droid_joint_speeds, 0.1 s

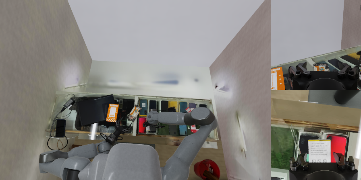R joints 33 53 -109 107 -28 15 -45, 345 -159 13, 0 0 -100, -14 99 0, 72. L joints 55 -38 43 -111 -27 -15 -37, 369 31 107, 84 -50 -20, -51 -86 0, 88. Camera 74 -36 1360, 42 1 -91, 6 -100 1

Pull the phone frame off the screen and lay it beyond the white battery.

[0.17, -0.05, 0.04, 0.12, 0.11, 0.04, -0.09, 0.18, 0.00, 0.01, 0.00, 0.00, 0.00, 0.01, 0.00, 0.00]
